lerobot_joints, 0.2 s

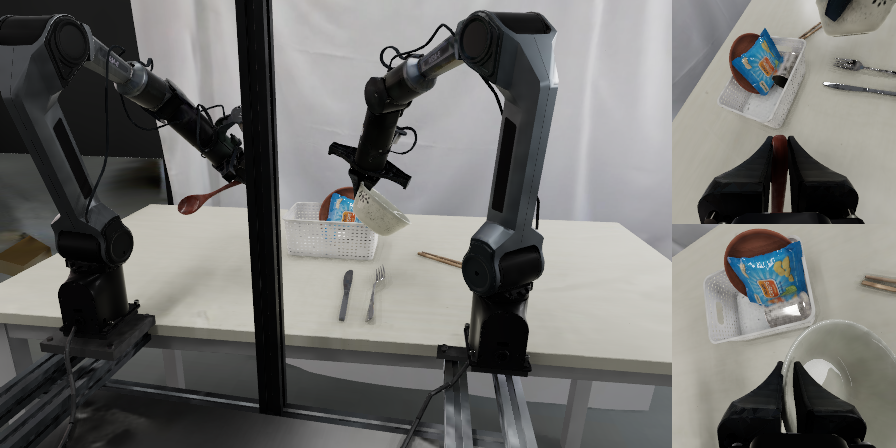R joints 39 88 -61 -6 40 59, 306 -78 175, 42 22 -88, -23 -91 -34, 8. L joints -8 75 -45 -49 40 97, 300 143 196, 44 -54 -72, -89 -36 -27, 11. Camera -616 -167 413, 94 14 -31, 15 -99 0
{"right_j1.pos": 39.3, "right_j2.pos": 88.3, "right_j3.pos": -61.4, "right_j4.pos": -5.8, "right_j5.pos": 39.7, "right_j6.pos": 58.7, "right_grip.pos": 8, "left_j1.pos": -7.8, "left_j2.pos": 74.9, "left_j3.pos": -44.7, "left_j4.pos": -48.9, "left_j5.pos": 40.2, "left_j6.pos": 97.5, "left_grip.pos": 11}

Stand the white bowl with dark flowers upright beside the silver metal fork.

{"right_j1.pos": 43.8, "right_j2.pos": 87.8, "right_j3.pos": -55.9, "right_j4.pos": -18.8, "right_j5.pos": 40.8, "right_j6.pos": 69.8, "right_grip.pos": 0, "left_j1.pos": -7.8, "left_j2.pos": 74.9, "left_j3.pos": -44.7, "left_j4.pos": -48.9, "left_j5.pos": 40.2, "left_j6.pos": 97.5, "left_grip.pos": 0}
